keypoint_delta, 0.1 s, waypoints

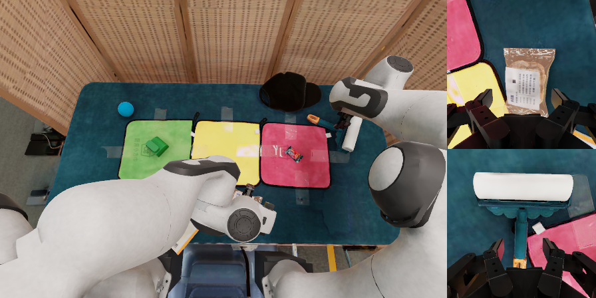R 474 794 424, 0 100 2, -39 2 -92, 57. L 74 799 91, 9 97 25, -34 26 -90, 85. Camera 879, 0 94 35, 100 0 0

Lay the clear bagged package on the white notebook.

R503502502494501493499499501 L500500500500500500499500500
